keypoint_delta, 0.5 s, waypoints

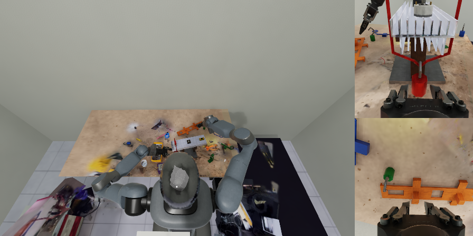R 171 1181 843, -28 81 51, -88 0 -48, 30. L -57 1208 564, 86 48 16, 19 0 -98, 45. Camera 1254, -2 78 62, 100 3 0

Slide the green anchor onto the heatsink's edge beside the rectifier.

R589445367516539427522534403 L385454510525424560493414559
